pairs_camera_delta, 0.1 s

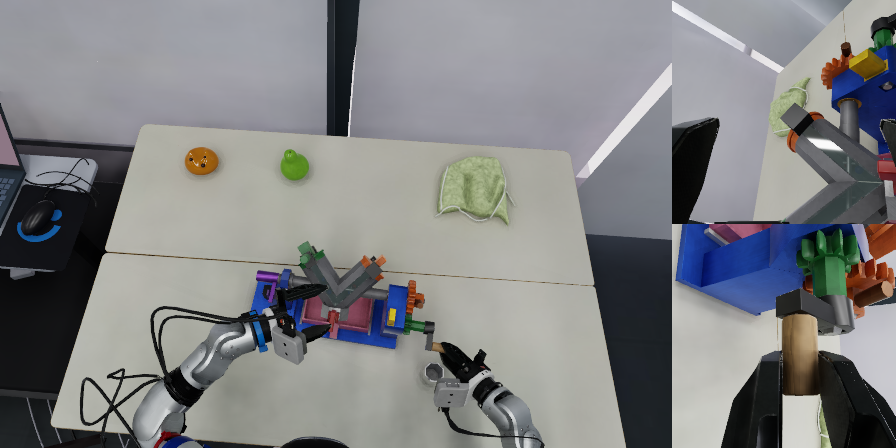R 213 247 967, -52 -48 71, 7 -85 -52, 17. L -21 149 867, 91 -24 34, 6 88 48, 81. Camera 1109, 0 -47 -88

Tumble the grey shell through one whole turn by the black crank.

R: position x=+1 y=-16 z=-18 rotation rx=+0.5 ry=-0.5 rz=+0.4 grip=-17 | L: position x=+0 y=+0 z=+0 rotation rx=-0.1 ry=+0.0 rz=+0.0 grip=+1
